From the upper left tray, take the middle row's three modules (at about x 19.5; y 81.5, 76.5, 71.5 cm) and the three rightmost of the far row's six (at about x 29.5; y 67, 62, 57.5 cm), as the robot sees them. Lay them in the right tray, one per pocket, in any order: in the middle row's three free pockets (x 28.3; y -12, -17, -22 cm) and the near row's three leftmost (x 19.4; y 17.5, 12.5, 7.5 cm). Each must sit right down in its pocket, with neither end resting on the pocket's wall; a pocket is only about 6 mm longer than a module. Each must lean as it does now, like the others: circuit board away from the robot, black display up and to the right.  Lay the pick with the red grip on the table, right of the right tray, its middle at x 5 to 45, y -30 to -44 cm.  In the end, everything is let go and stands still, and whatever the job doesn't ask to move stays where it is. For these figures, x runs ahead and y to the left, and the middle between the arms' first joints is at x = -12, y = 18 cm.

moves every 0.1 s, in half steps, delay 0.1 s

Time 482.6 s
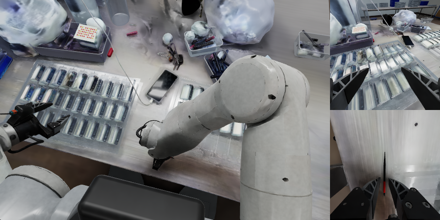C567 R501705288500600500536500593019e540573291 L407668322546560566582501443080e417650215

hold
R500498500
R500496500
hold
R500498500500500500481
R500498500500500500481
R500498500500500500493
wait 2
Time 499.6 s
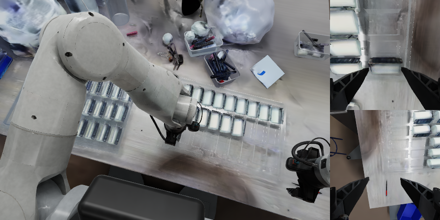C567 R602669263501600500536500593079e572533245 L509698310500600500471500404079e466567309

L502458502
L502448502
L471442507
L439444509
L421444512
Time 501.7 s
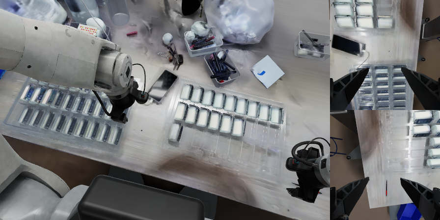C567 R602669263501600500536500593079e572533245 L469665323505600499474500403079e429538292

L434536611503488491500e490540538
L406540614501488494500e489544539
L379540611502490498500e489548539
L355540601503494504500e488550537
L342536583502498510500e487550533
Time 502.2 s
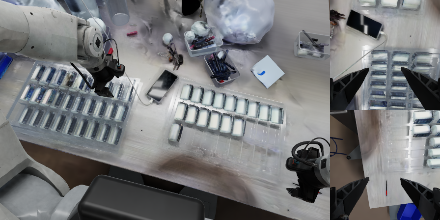C567 R602669263501600500536500593079e572533245 L448673350512599501482503402079e427548300

L341528565500502512500e489546528
L352518546500504514500e490542522
L369512531498504514500e491534518
L400506520498504511500e492528514
L437502511499502508500e495516507
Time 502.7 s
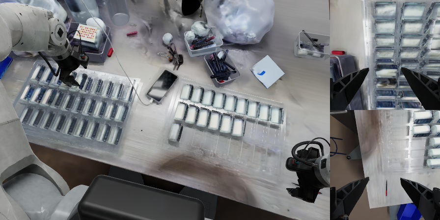C567 R602669263501600500536500593079e572533245 L414678363503600500479501402079e424558306

L474500503e498506502
L496500501
hold
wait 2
R501500508e498500502
R503498530503500495500e494502511
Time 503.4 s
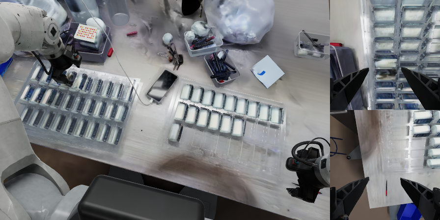C567 R601669264500600500536500593079e572533246 L408679364500600500478500402079e424560307

R506498560504498489500e484504527
R501498587505496485500e477506543
R487502610507494483500e469510554
R465506624509494484500e462516562
R438516631508494486500e457522568
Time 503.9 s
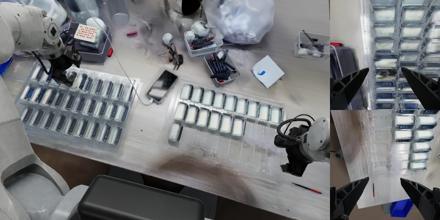C567 R600669284511599506533490594079e567535254 L408679364500600500478500402079e424560307

R407526628506492491500e452530571
R370538616506492497500e448536572
R342546595502494502500e443540571
R318554571499494506500e443546567
R304556541495494509500e444548561
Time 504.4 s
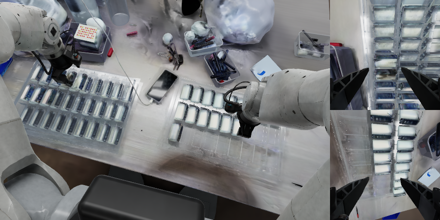C567 R569676314515598513530483594079e555542270 L408679364500600500478500402079e424560307

R300554509490496512500e446548552
R306548483486498515500e451548543
R326538468486498515500e458544536
R355528461486498513500e464536527
R392518464487498508500e473528519
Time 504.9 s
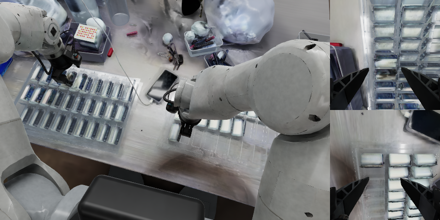C567 R522686314503600505529495595079e543553281 L408679364500600500478500402079e424560307

R437512477493500505500e484518511
R474506488e493508505
R493502497
hold
hold
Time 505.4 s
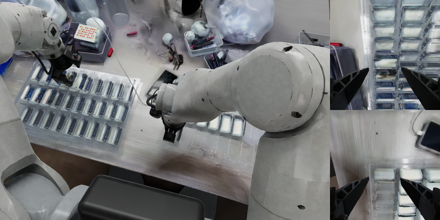C567 R511688310500600500529500596079e540556283 L408679364500600500478500402079e424560307

hold
R500512500 L500512500
R498524500 L500524500
R498530500 L498530498
R498530498 L498530498
R500530498e511530514 L498530498
R500522498e516524511 L498522498
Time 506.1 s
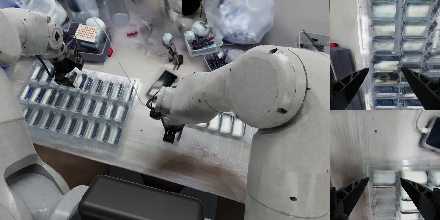C567 R510693310500600500529499596079e539560286 L408684364500600500478500402079e424564309

R498516498 L498518498
R500516502 L498516500
R500514502 L498514500
R500512502 L498512500
R500508502 L498508500
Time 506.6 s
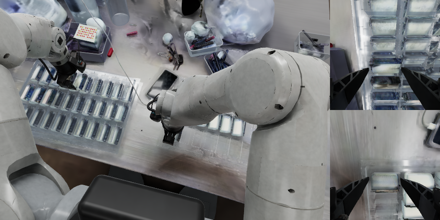C567 R510697310500600500530500596079e541564287 L408688364500600500478500402079e424567310

R500506502e513510504 L498506498
R500502502500498500477e513508502 L498502500500500500477
R500500500500500502477 L500502500500500500477
R500500502500502500486 L500500500500500500487
R500500500500500500489 L500500498500500500489
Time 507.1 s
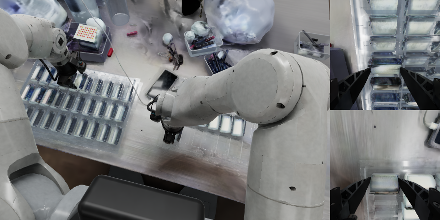C567 R510698310500600500529500596068e542566288 L408689364500600500478500402068e424567311

R500500500500500500489 L500500500500500500489
R500500500500500500489 L500500500500498500489
R502496500 L500496500
R502490500 L502490500
R502482500 L502482500
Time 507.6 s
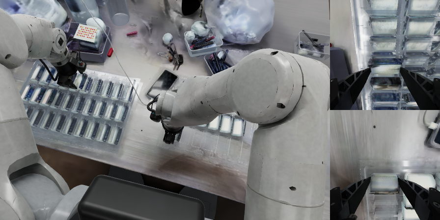C567 R510698310500600500529500596068e542565288 L408689364500600500478500402068e424567310

R504478499 L502478500
R506472501 L502472500
R506468501 L504470499
R507456503 L506458501
R508448501 L508448501
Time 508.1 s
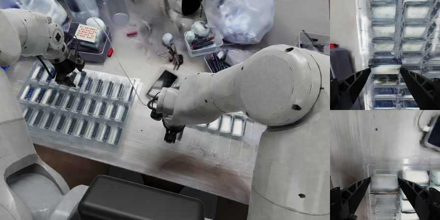C567 R511692309500600500529500596068e544560285 L409683363500600500479500402068e424561308

R529440493 L532440476
R550436485 L556438450
R560434483 L570436435
R558434484 L568434435
R558434484 L567434433
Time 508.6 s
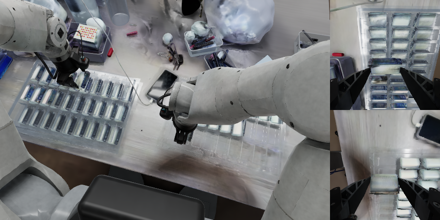C567 R520678305500600499529501596068e551548276 L420669353500600500479500402068e429546299

R558434484 L568436435
R556434484 L568436435
R556434484 L568436435
R533458494 L540460462
R511480504 L514486489
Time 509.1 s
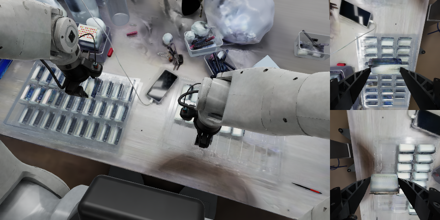C567 R534664299500600499529501596068e560537262 L436654337500600500479500402068e435531284

R500496502
hold
hold
R513506516501500504490e509508505
R555528557506504509490e528526519
R622558590508508509490e549552536
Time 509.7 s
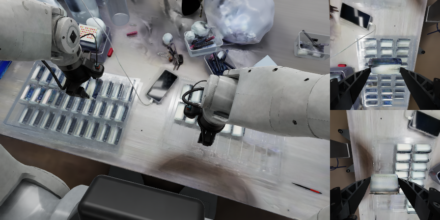C567 R537663303498600501529499596068e563538261 L437653336500600500479500402068e435530282

R688586578505508503490e564572541
R728600535497504496490e565580537
R719592486490500492490e558574528
R651562467488498492490e537552516
R563530479493500497490e517524507
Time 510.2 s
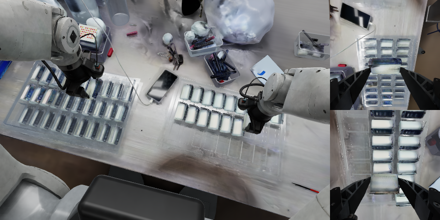C567 R583682313499600501529499596068e575552268 L437653336500600500479500402068e435530282

R514508498
hold
hold
hold
L511504506e503502506
L542514517504502501490e519508517
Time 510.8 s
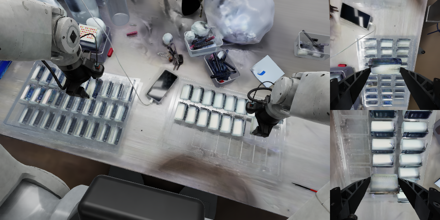C567 R588684312500600500529500596068e577554269 L438653336500600500479500402068e437531283

L584530528508504501490e542516531
L628550524510506500490e562526542
L660568506508506501490e574540550
L682582472502508500490e582550553
L690590436498508498490e586560550
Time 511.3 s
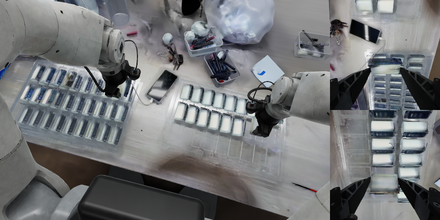C567 R588684312500600500529500596068e577554269 L466664341499600509477508403068e449537291

L684592403493508497490e583564542
L663582376489510498490e575566534
L632566371486508500490e563560525
L598546387486506500490e547548516
L558528427492504499490e528530509
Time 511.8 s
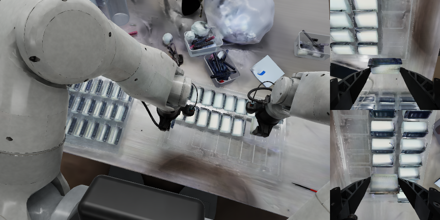C567 R588684312500600500529500596068e577554269 L505683316499600503473502404068e467550299

L525512469e511512504
L505502493
hold
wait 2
R498512500 L500512502
R498524500 L500524502
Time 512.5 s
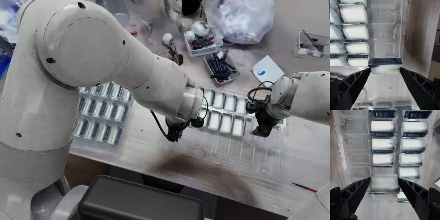C567 R588685312500600500529500596068e577555269 L510685310500600500471500404068e470554300

R498526498 L500526500
R498528498 L500526500
R498530500 L500528500e495528519
R498526498 L500526500e491528520
R498526498 L500526498
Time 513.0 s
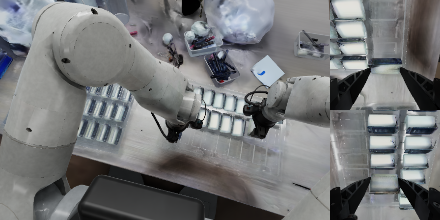C567 R588691312500600500529500596068e578559272 L510691310499600501471500404068e471559303

R496528501 L498528500
R496520501 L498520500
R496516501 L498514500
R494514503 L496516503
R494516501 L494518501e490518512
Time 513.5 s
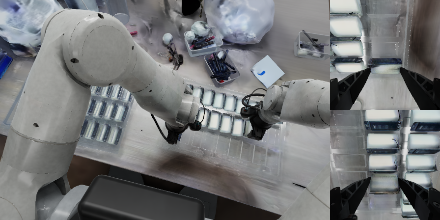C567 R588696312500600500529500596068e578563274 L510696310500600500472500404068e471563305

R494514501 L496516501e490518512
R496508503500500500514 L498508500500498500514
R498502502500500500512 L496504501500500500513
R498500502500500500509 L498502500500500500509
hold
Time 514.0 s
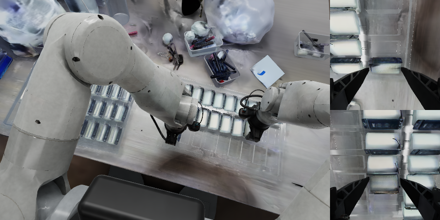C567 R587698312500600500530500596078e578565275 L509698310500600501471500404079e470566307

hold
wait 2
R498488500 L500488500
R500476500 L500476500
R500458502 L500458500
R500446502 L500448500
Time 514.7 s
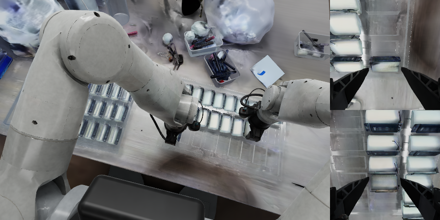C567 R587695312499600499529501596079e578562274 L509695310499600500472500404079e468563306

R480440500 L467440508
R461440497 L433440512
R448440493 L413440515
R448438495 L413438513
R448438493 L413438513
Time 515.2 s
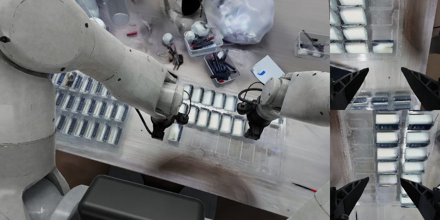C567 R579682310499600499530501595079e574551268 L496681312500600500471500404079e456550302

R450438495 L413438515
R450438493 L413440515
R450438495 L413438515
R450440493 L413438513
R450440493 L415438515
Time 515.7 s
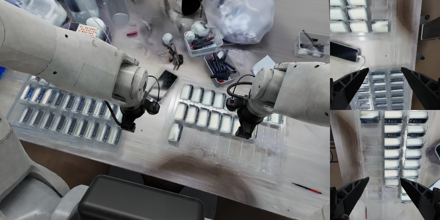C567 R566668307499600499530501595079e568541261 L474666315499600500471500404079e438537292

R471462497 L451464511
R492484501 L485486505
hold
hold
hold
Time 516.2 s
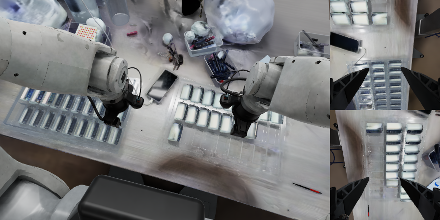C567 R561661307499600500529500596079e565536257 L465660316499600500472500404079e430533285

L501502508500498498500e497502505
L501506526499496494500e496510513
L496512556498492488500e494518525
L484520582498488486500e492528536
L465528602500486486500e492538544
L441536614500486488500e488546549
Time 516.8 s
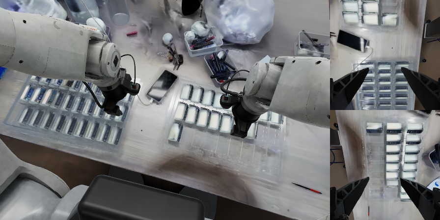C567 R561661307500600500529500596079e565536257 L464663329509600499477501403079e429537290

L411542619501488492500e487552551
L382546616503490495500e487558551
L356548605504492501500e484562547
L335546588501496508500e483564544
L327538569500500514500e484564537
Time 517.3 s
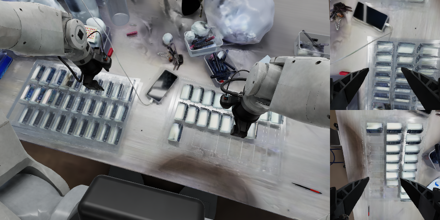C567 R561661307500600500529500596079e565536257 L438673356515599502484504401079e425550301

L332530550501502516500e485558531
L347520531499504516500e486552525
L367514517497506517500e487546519
L400506509496506513500e490534514
L440504505497504509500e493522507
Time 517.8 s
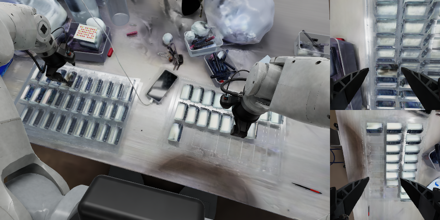C567 R561661307500600500529500596079e565536257 L401678366503600501479501402079e422562308

L476502502e498510502
L496500501
hold
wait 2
R484510513502500498500e490506514
R438538539505500495500e469522552
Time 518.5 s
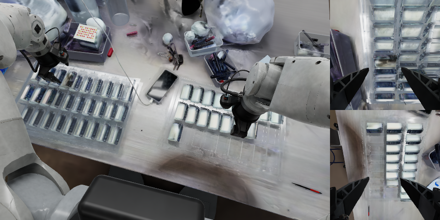C567 R560662307500600500530500595079e564537259 L396679366500600500478500402079e421565309

R372576555508498497500e441550594
R315608535e419578616
R285622489494496501500e410598613
R297612453489494504500e418598590
R358578446487494504500e443572557
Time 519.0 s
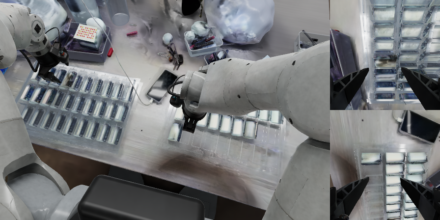C567 R522681315501600504531495595079e550550278 L396678367500600500478500402079e421565309

R438536468492498501500e474536525
R484510493
hold
hold
hold
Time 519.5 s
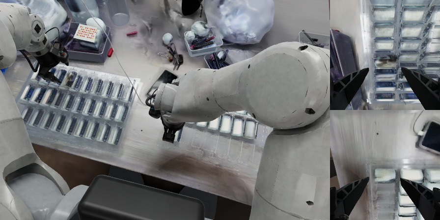C567 R510688309500600500529500596079e544558284 L396678367500600500478500402079e421565309

R498512502 L500512500
R501524504 L500524500
R502530502 L500530500
R502530500 L500530498
R500532500 L500530498
R500522500 L500520500
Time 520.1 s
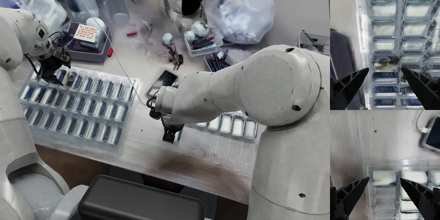C567 R510693310500600500530500596079e543562286 L396684367500600500478500402079e421569310

R500518500 L498516500
R500516502 L498516500
R500516500 L500516498
R500512500 L500512500
R500508500 L500508502
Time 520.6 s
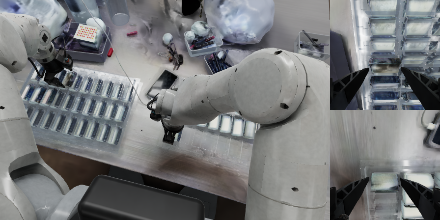C567 R510697310500600500530500596079e543565288 L396688366500600500478500402079e421571311

R500506502 L500506500
R500504502500500500477 L500504500500500500477
R500502502500500500477 L500502500500500500477
R500500500500500500487 L500500500500500500487
R500500500500500500489 L500500500500500500489
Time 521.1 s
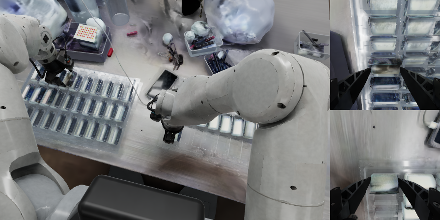C567 R510698310500600499530500596068e543566288 L396689366500600500478500402068e421572311

R500500500500500500489 L500500500500500500489
R500500500500500500489 L500500500500500500489
R500496500 L500496500
R502490500 L500490500
R502482500 L502482500
R504476499 L502478500
R504472501 L504474499
R506468501 L504470499
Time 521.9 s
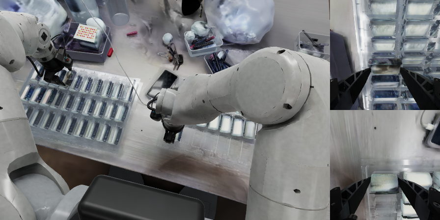C567 R511695310500600499529501596068e543563287 L397686366500600500478500402068e421569310

R506456501 L506458499
R510446500 L508448499
R527442493 L529442479
R546442486 L549442455
R554440482 L563442442
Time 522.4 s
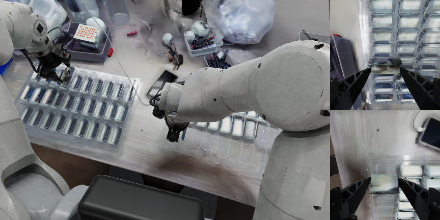C567 R515684308500600499529501596068e547554282 L401675363499600499478499402068e424559306

R554440484 L563442440
R554440484 L561444441
R554440482 L561444443
R552440483 L561444443
R552440483 L561442443
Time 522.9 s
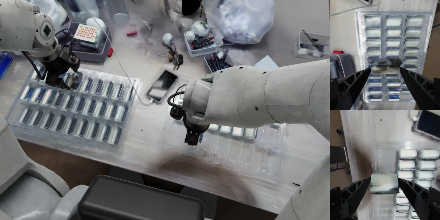C567 R528671302501600498529501596068e557542270 L416661348499600499478499402068e431540294

R552440483 L563442442
R552440483 L561444443
R529462493 L537466465
R506482501 L512488490
R498496500e511502494
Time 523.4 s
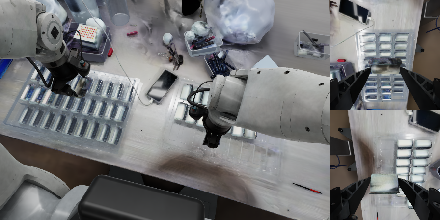C567 R539660298501600499530500595068e563535256 L429650336500600500478500403068e438529281

Re511502496
hold
R508504511503500504490e511506502
R534518543506502509490e522518512
R580540575508506511490e539538528
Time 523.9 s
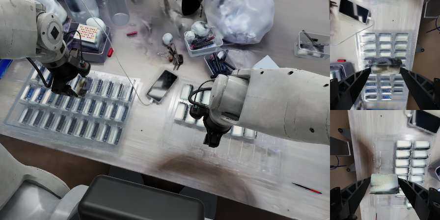C567 R540660300498600501529500596068e566536257 L429650336500600500478500402068e438529281

R633562584508508509490e551556536
R679582560505508503490e557568537
R711592520497504496490e558572532
R709590477490500492490e553570525
R679574454488498490490e544560517
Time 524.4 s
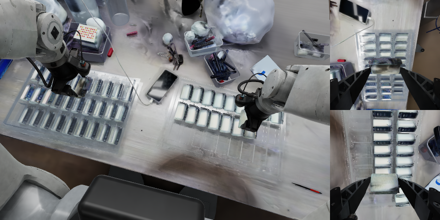C567 R580677314496600505530496595068e576548264 L429650336500600500478500402068e438529281

R612546456491498494490e528540509
R545520478e513518504
R510506496
hold
hold
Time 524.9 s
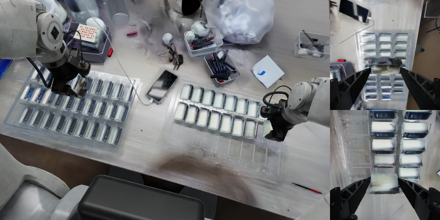C567 R599684308500600500529500596068e582555266 L429650336500600500478500402068e438529281

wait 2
L507502505e502500502
L529510515504500499490e512504510
L562522530508502501490e526510520
L597536534509504503490e538518532
L627552528508506501490e550526540
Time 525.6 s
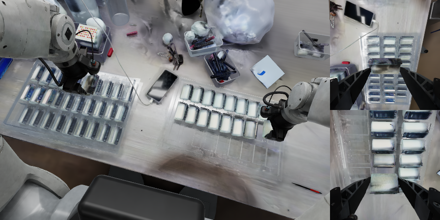C567 R599684308500600500529500596068e582555266 L437653340499600504478504402068e442531284

L648564512508506499490e557534545
L663574490504506499490e563542544
L672580462500508498490e565548543
L673582433496508499490e564552541
L663578408491506497490e561554536
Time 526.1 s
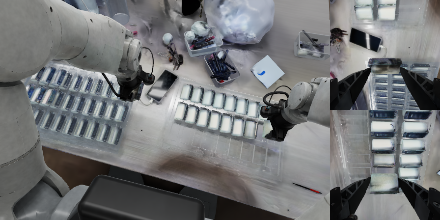C567 R600684308500600500529500596068e582555266 L476670340499600510476509403068e456540293

L647568391489506498490e556554529
L622556385490506500490e549550522
L599542391488506500490e540544517
L570528413490504500490e528534511
L542514448494502499490e516520507
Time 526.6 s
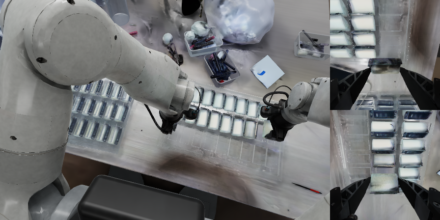C567 R600684308500600500529500596068e582555266 L506684314499600502472502404068e468551299

L518506476e507508503
L506500497
hold
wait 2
R500512500 L500512502
R500524500 L500524502
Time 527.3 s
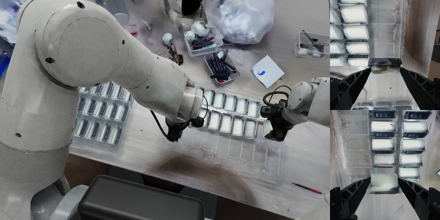C567 R600685308500600500529500596068e582556266 L510685310500600500472500404068e470554300

R500526498 L500526500
R500528498 L500526500
R500530500 L500528500e495528519
R500526498 L498526498e491528520
R498526498 L499526496
